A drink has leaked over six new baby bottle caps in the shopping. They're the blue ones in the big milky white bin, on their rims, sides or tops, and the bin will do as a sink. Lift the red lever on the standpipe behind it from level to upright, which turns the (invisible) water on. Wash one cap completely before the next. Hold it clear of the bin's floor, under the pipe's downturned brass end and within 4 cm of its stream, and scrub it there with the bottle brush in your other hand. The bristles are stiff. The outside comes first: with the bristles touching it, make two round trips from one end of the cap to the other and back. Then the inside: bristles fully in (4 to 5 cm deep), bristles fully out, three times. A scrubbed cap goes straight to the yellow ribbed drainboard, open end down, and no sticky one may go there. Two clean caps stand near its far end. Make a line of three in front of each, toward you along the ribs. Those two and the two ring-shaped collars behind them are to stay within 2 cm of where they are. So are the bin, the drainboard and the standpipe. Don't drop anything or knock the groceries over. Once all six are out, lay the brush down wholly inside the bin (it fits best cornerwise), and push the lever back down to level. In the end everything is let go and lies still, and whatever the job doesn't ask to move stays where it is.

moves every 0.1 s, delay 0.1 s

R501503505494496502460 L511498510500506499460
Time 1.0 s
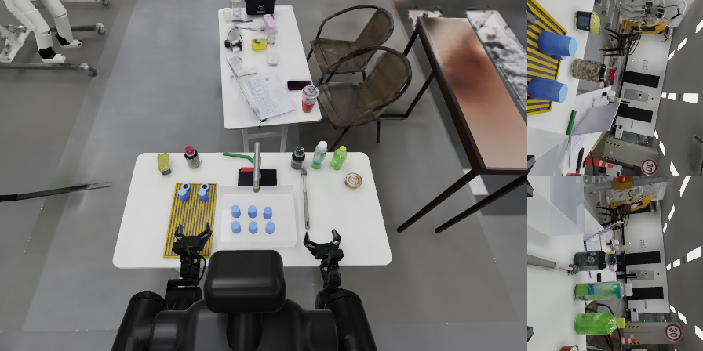C560 R563786353488504599599507512107e555747225 L433785361496502600598482504107e430749232

R501506511488491504460 L523496520499513498460
R503504517482488504460e550495503 L534491532499519499460e468502530
R505506521477488503469e562493513 L541487539499523499460e463501542
R501503522475490498481 L546486543499524503460
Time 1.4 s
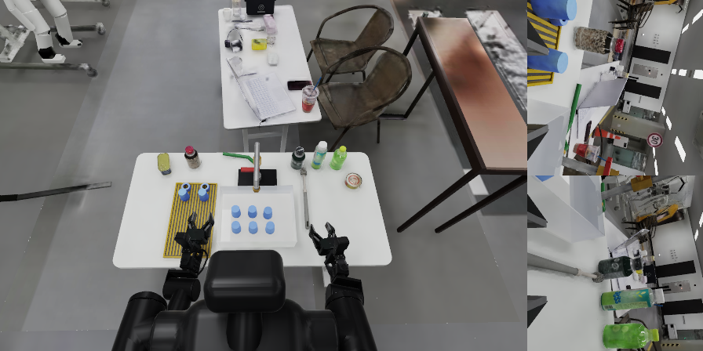C560 R565792358473531591596519522055e567746229 L446784372522505597595478480053e423750241

R500502522473496495491 L545485544498521506460
R498497524474501493500 L545484544497518508463
R497495526476503490500 L544483545497517510476e490493557
R494495531477504490500e499505576 L546484544499515511493e496490560
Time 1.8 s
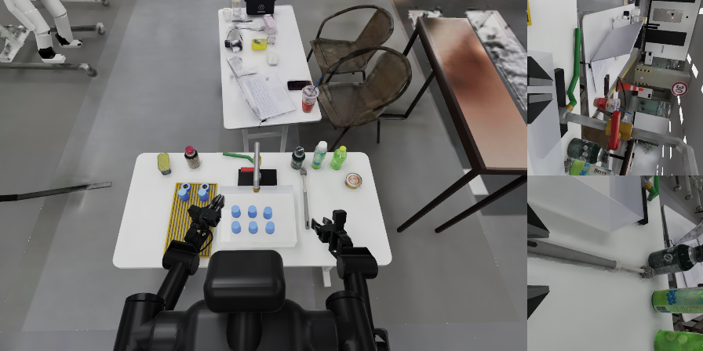C560 R565797364479569569598517513046e576746247 L466781388547516587588485455000e418749260

R492495536476504490500 L545484544500514512500
R488497544475504491500 L542487539500512510500
R482497553475504493500 L538486536501509508500
R482496550480503495500 L528491525501506506500
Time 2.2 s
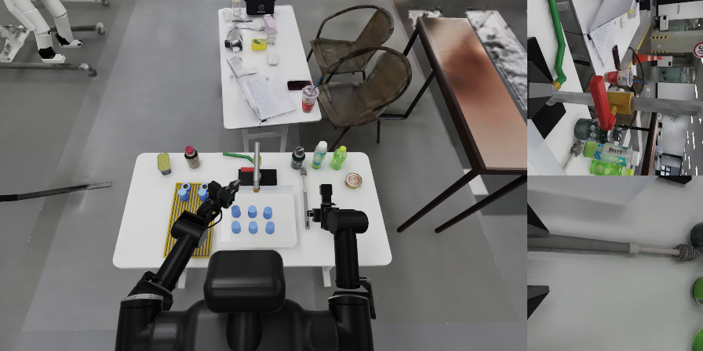C560 R561800377495593537600505501046e570741281 L482778403558525577580497441000e420745280

R488496542483502496500 L520492517501504504500
R490498527488501498500 L509497508e498492515
R492495519494500499500 L504497503e494494509
R498497508e503482515 L498500502
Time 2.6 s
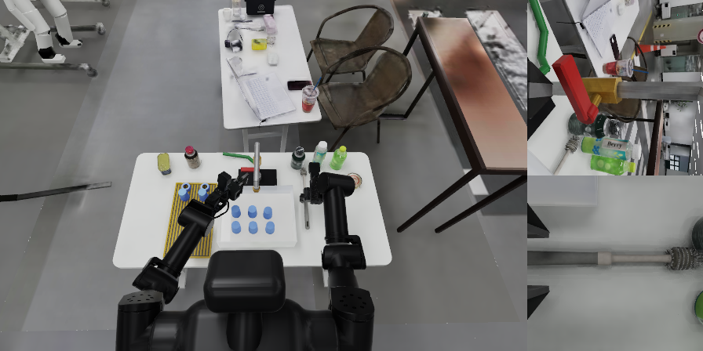C560 R558800389500598519600501498046e565726307 L487776407560526575578500438000e422742288

R499498503e505493505 L498500501
R505500501
hold
hold
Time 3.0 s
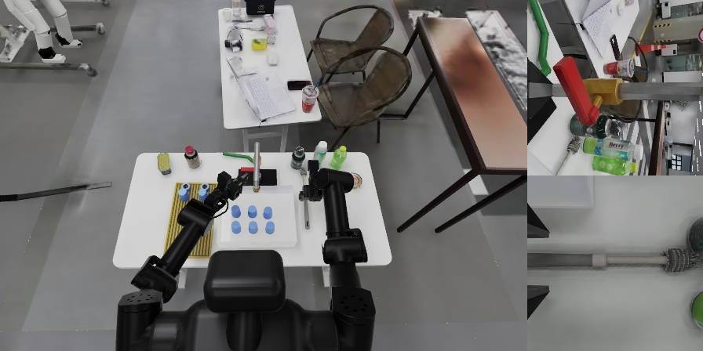C560 R557800390500598519600501499046e565723309 L487776408560526576578500438000e422741289

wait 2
L507502510
L513505520
L511493517
L503480511
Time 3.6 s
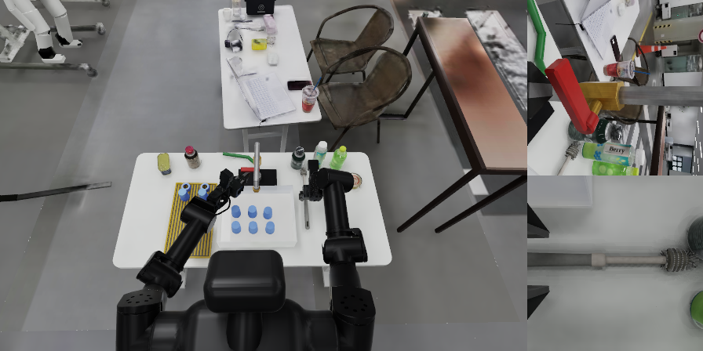C560 R557800390500598519600500499046e565723310 L489777413560527576578500438000e424739292

L497472506
L493468503e478493503
L501465502e481492505
L510467500
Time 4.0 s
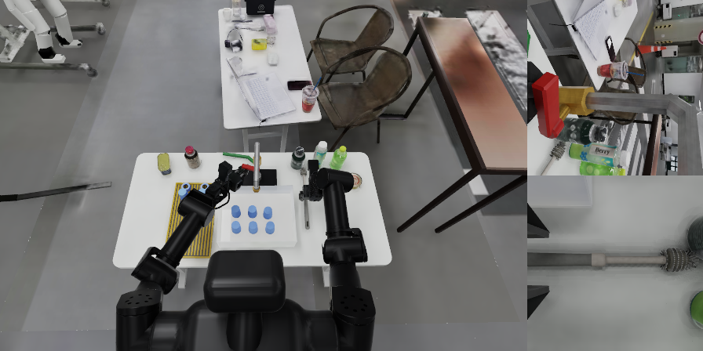C560 R557800390500598519600500499046e565723310 L488766414559527576579500439000e421737295

L520471499
L522476500
L520484499
L516488499
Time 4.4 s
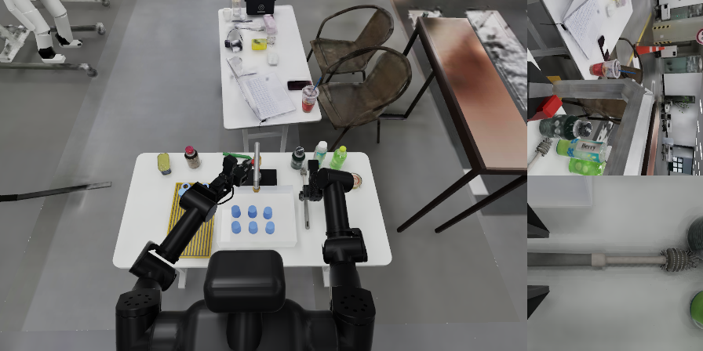C560 R557800390500598519600500499046e565723310 L495756414559527576579501438000e421736297

L509495499
L506497499e498497503
L494500488500502500500e483499495
L483501477499503501500
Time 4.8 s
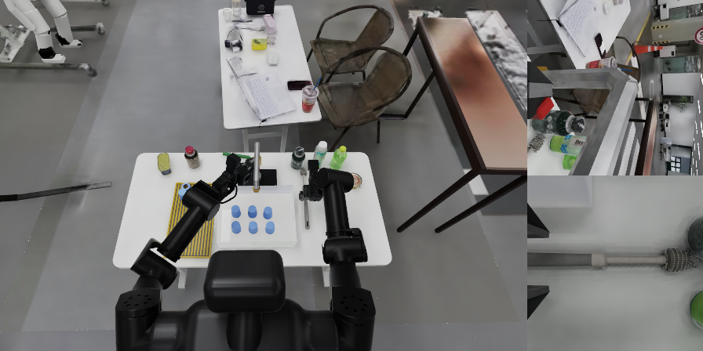C560 R557800390500598519600500499046e565723310 L495754413560526576578500438000e418735296

L484517463494507506500
L489531454491511510500
L496537451491514512500
L501541450490515513500
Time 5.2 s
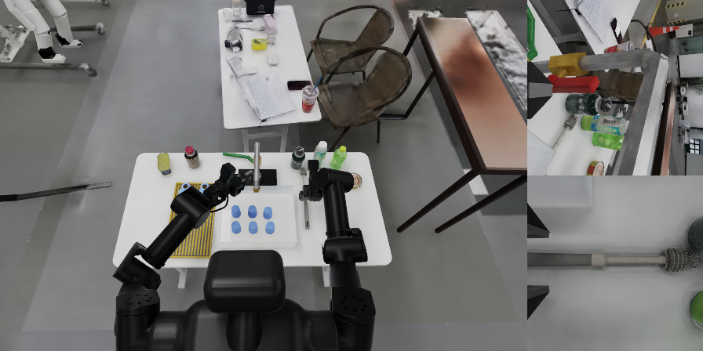C560 R557800390500598519600500499046e565723310 L492764396566541563568502427000e407734291

L502540449490515514540
L500537449491515514540
L500535450491514514540
L500536450491513514533
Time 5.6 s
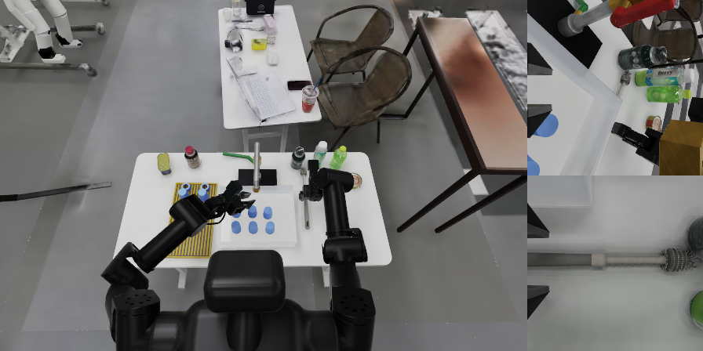C560 R557800390500598519600500499046e565723310 L492780375567562541551502414041e401732290

L501531456493511512521
L500527461494509511510
L500519472495506508500
L500512481497504505500
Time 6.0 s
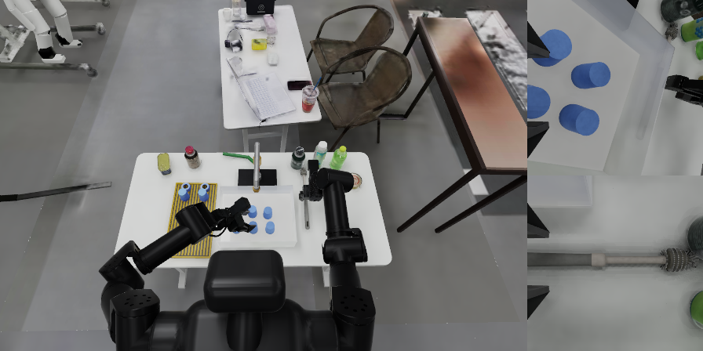C560 R557800390500598519600500499046e565723310 L492792358560575526539500408061e400731290

L500505492499502502500
L500502497
hold
hold
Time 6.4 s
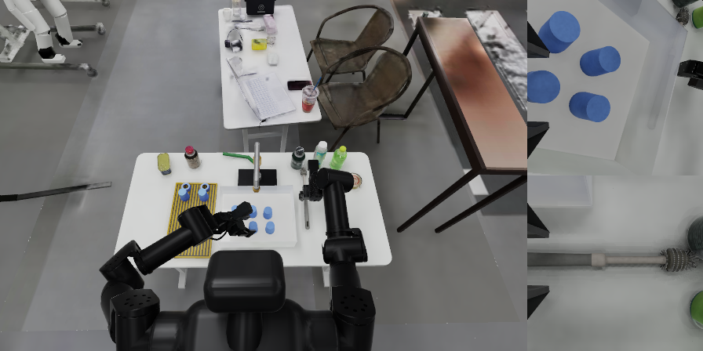C560 R557800390500598519600500499046e565723310 L493793356560577524538500407061e401731290

R501510499500499501500 L504515503
R501520499499497502500 L508529506
R504517492496499500500 L510529502
R505507488495501498500 L510522500
R500508491496502499500 L506513499499500500487
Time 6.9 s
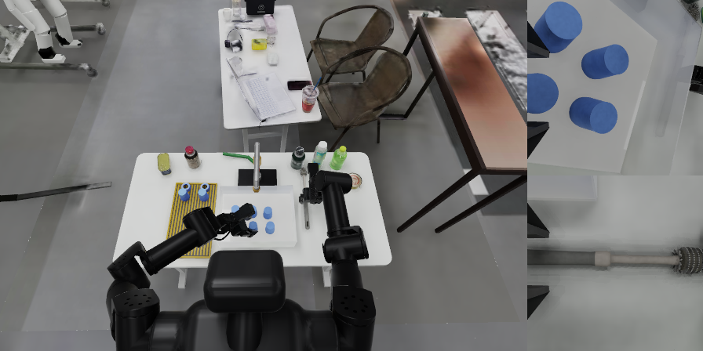C560 R558805387499599515600501500046e565721311 L495803359559577525538501407062e404733291

R497514493497502499500e500494505 L504506498499500500486
R498515496498501499490e500492506 L502502499499500500465
R506514499499500498490 L502501498500500500471
R503508501499500499479 L499494498499499499483
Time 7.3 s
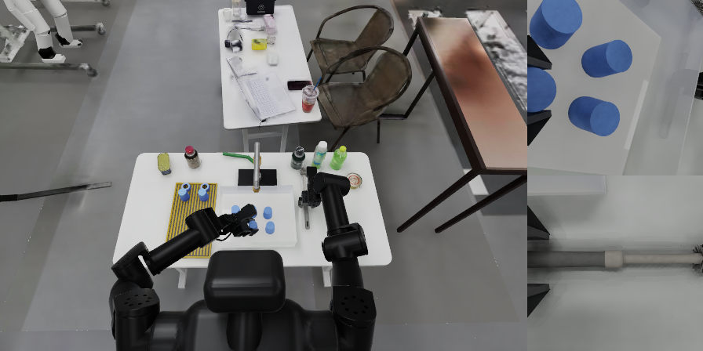C560 R558811386500599513600500498038e565719312 L496804359559577524538500407039e405733291

R500503500499500500484 L496488497498499498484
R499499501500500500488 L494480501494495492484
R499500500500500500495 L494477502490492487484
R499500500500500500478 L495480507486488482490
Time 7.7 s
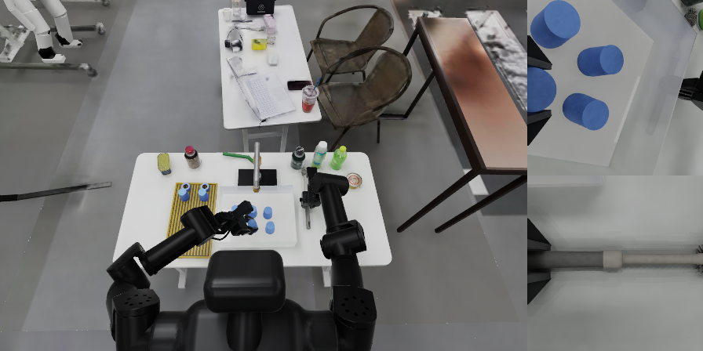C560 R558812386501599512600500498020e564718313 L495796359566572522543488410039e403734289

R499500500500500500480 L498483508483485479490
R499494498500499500486 L499488510482484478490
R499488497501498501486 L503489510482485478490
R503481496503493503486e529508486 L503490511480485479490
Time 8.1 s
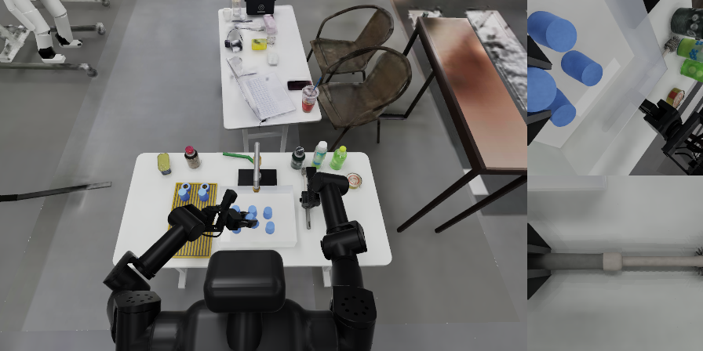C560 R557809386500599512600500500015e567719312 L495789363582553522550452428039e404737285

R507477493503487503490e537504484 L504488512480485479490
R517482493505479501490 L504487514480484479490
R511486495507474505490 L504487514479484480490
R515490493507472503490 L505486515480484480490
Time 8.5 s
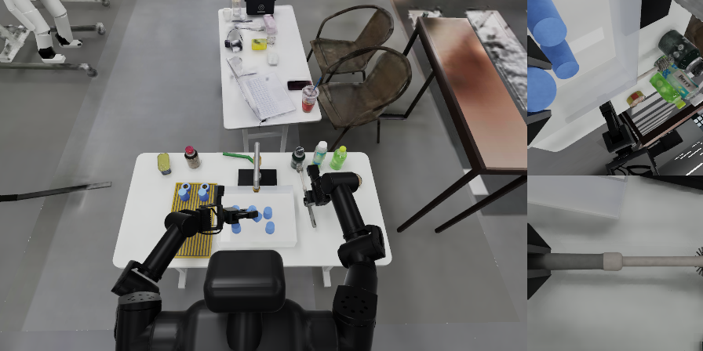C560 R559801384486597518596509527015e582718306 L496783368590533529543420459039e411741282

R516489493507471502490 L505485516481483479490
R510482491507470500490 L505487514482483481490
R506477489506470498490 L505489512484484483490
R498479491505470498490 L504492508489489487490
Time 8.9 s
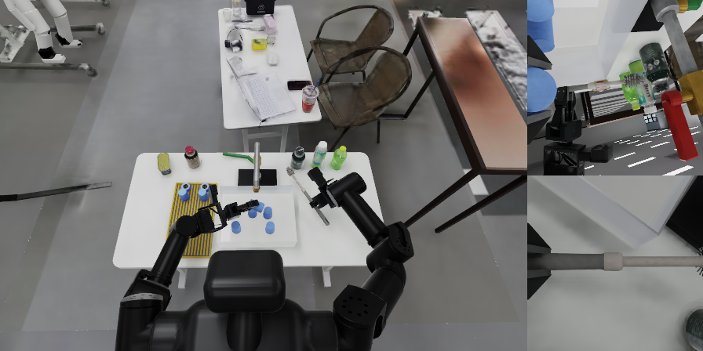C560 R561794380474595518575508566015e596711301 L498776375588517545524404489039e418745279

R495483493504471497490 L503496505493492492490
R492488494502471497490 L501498503496496496490
R491490495502470497490 L502500499e493498500
R493493497502474497490 Le490497502
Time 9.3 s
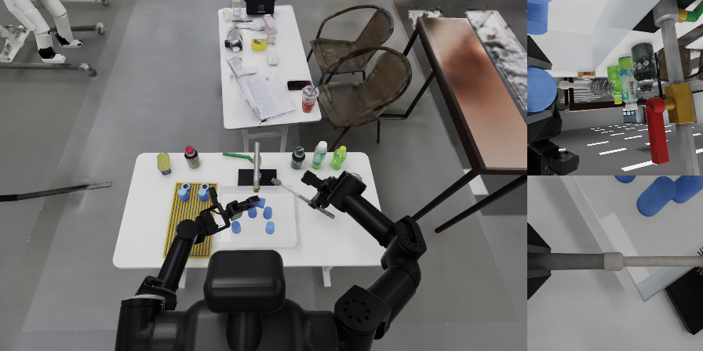C560 R558788378471595510539503592015e602704301 L499774377586513550516401497039e421747276

R494494497502477498490 L499502498
R497496499501484499490 L500500499
R499498500501490499490
R500499501501495499490
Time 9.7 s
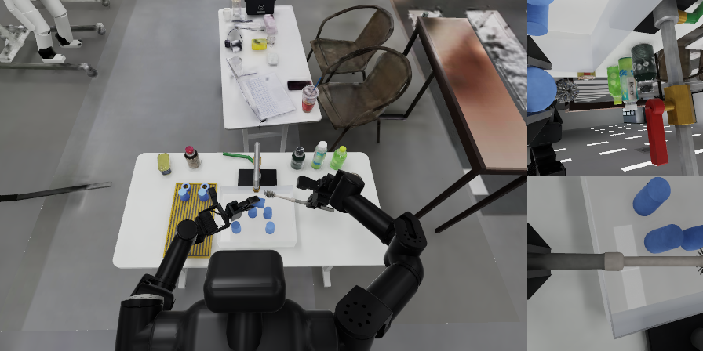C560 R556787377470595504514500599015e602701302 L499774377586513549517402497039e419746276

Le494498502
Le494498502
hold
L499499501
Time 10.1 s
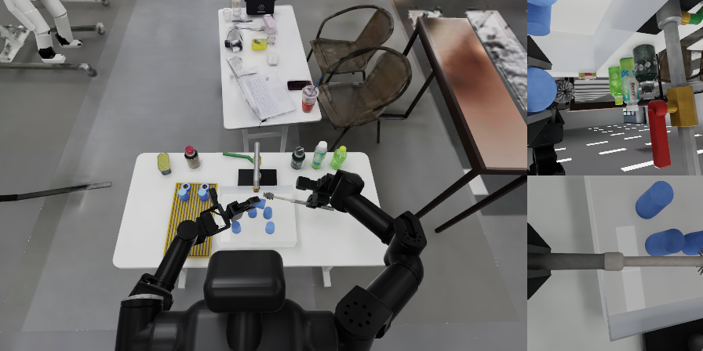C560 R556786377471596504513500599015e602701302 L499775376586514549517402497039e418746277

hold
hold
hold
hold
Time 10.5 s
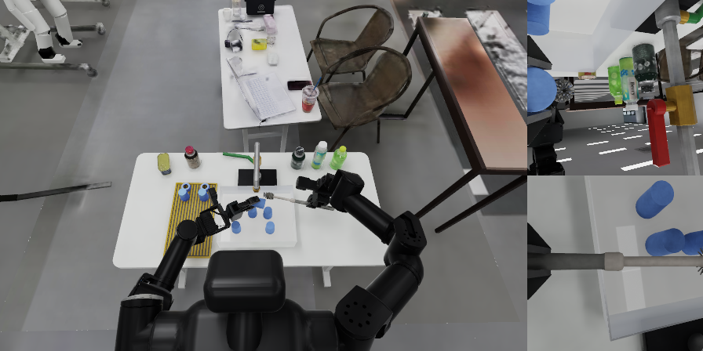C560 R556786377471596504513500599015e602701302 L499775376586513549517402497039e418746277

hold
hold
R498499495500501499490
R496497491499501498490
R495497490
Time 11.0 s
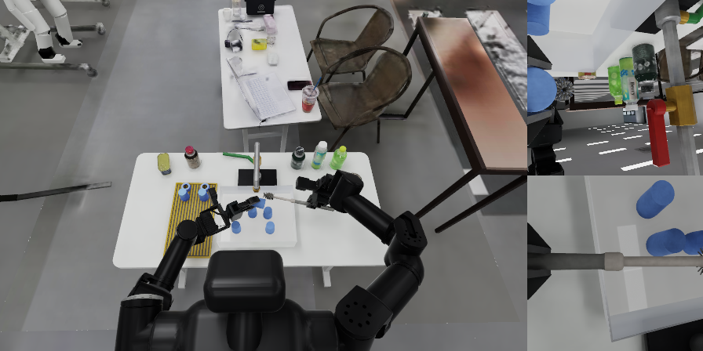C560 R555786375473596504514500599015e602701302 L499775376586513549517402497039e418746277

R497498492
R487498497
R473496501
R464493504
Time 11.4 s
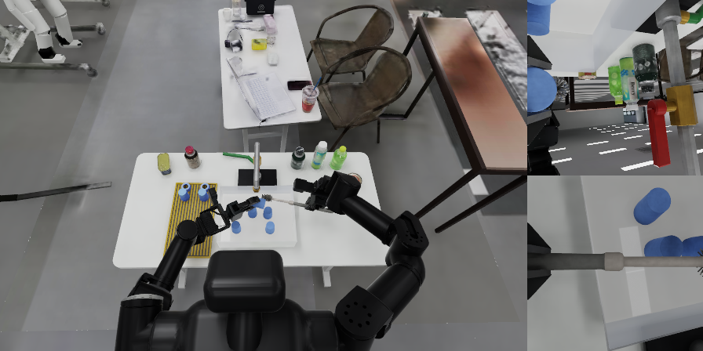C560 R551785374474596504515500599015e601701303 L499775376586513549517402497039e418746277

R464492505
R465493504
R466493504
R492498499
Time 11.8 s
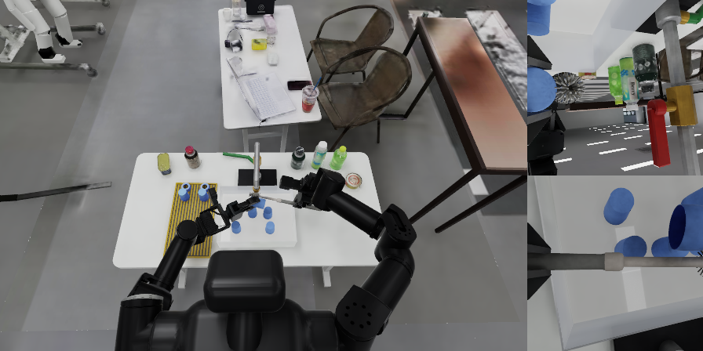C560 R538783376473596504515500599015e597702306 L499775376586513549517402497039e418746277

R519503494
R533507491
R533508491
R531508491e515503484
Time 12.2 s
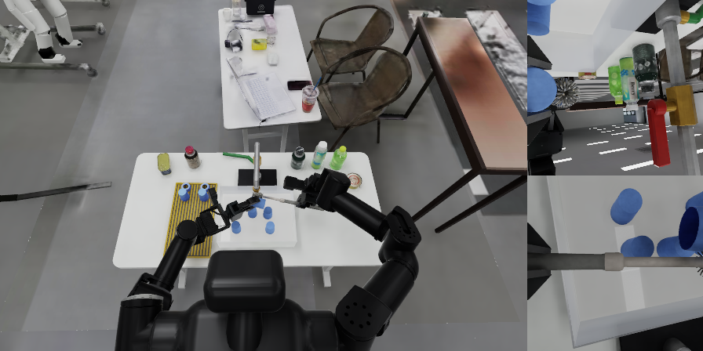C560 R547784375472596505514499599015e600701304 L499775376586513549517402497039e418746277

R531509491e514504484
R503504495
R477498501
R462494504
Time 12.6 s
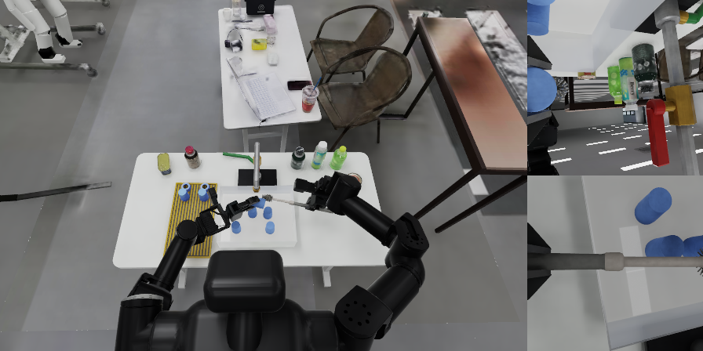C560 R551785374474596504515500599015e601702302 L499775376586513549517402497039e418746277

R463493504
R465493503
R465493504
R490498499
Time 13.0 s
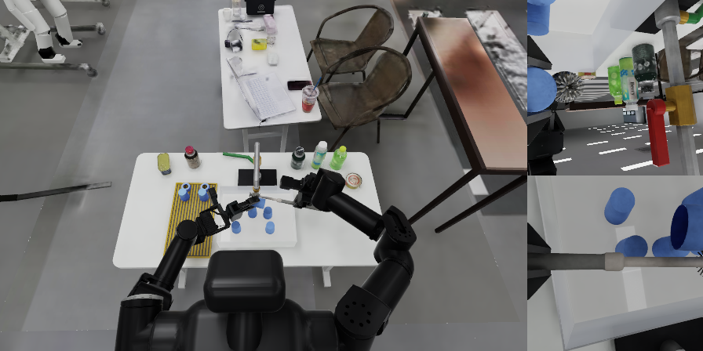C560 R538783376474596504515500599015e597703306 L499775376586513549517402497039e418746277

R517503494
R533507490
R533508490
R533508491
